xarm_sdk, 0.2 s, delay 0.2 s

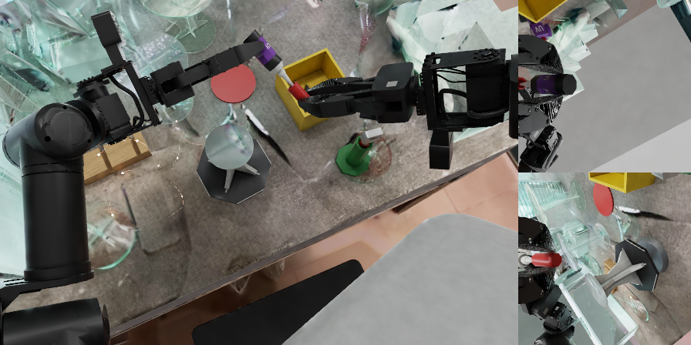R 429 -136 247, 49 72 -48, -59 69 43, 19. L 520 -82 296, 4 -100 7, -52 4 85, 27. Camera 171 56 836, 28 -12 -95, -38 -92 0
right.set_servo_cartesian([429.2, -135.9, 247.2, 138.2, 49.7, -173.9])
right.set_gripper_position(172)
left.set_servo_cartesian([519.7, -82.4, 295.9, 85.2, -31.4, 4.9])
left.set_gripper_position(246)

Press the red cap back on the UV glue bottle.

right.set_servo_cartesian([438.2, -131.1, 253.8, 137.9, 49.9, -174.1])
right.set_gripper_position(0)
left.set_servo_cartesian([519.6, -82.4, 295.7, 85.1, -31.4, 5.0])
left.set_gripper_position(0)
